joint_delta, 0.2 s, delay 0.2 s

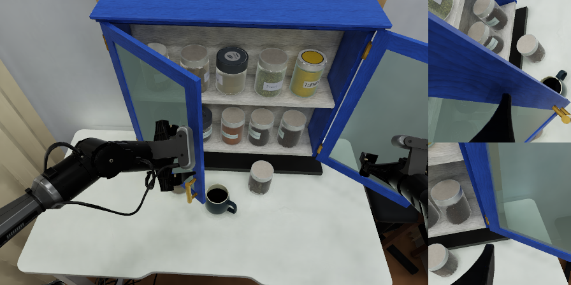R joints -28 65 -38 55 21 -61, 323 -394 390, 83 -10 -55, -16 -98 -7, 99. L joints -31 73 -61 -19 35 72, 290 75 432, 49 -58 -64, -84 -13 -53, 73. Camera -90 4 965, 62 2 -79, 4 -100 0

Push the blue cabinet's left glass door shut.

R316487445460655339501 L493615383508425474478
